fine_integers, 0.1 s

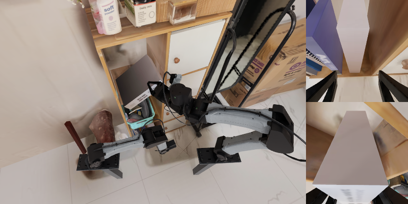R 254 14 843, 78 59 -19, 17 -50 -85, 50. L 257 6 219, 82 23 -52, 29 -96 2, 66. Camera -185 25 1392, 54 -1 -84, -5 -100 -2
25442,1368,84279,-18476,3758,-10276,4990,25722,573,21924,-26083,-3952,-14635,6614

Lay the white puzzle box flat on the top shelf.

25758,884,81374,-16572,5336,-8092,809,28916,2526,20893,-25596,-2667,-14322,6594
